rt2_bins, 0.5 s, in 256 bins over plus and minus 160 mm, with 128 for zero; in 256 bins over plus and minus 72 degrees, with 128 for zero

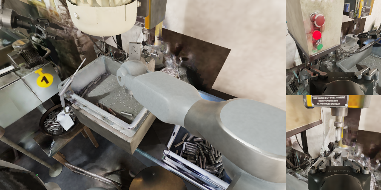R 683 186 375, 83 48 -30, 50 -86 0, 27. L 490 507 447, 74 -48 -47, -55 -84 0, 101. Camera 179 -199 774, 52 40 -75, 61 -80 0

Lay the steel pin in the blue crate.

0 150 140 121 128 128 127 210 128 128 128 128 128 128 0
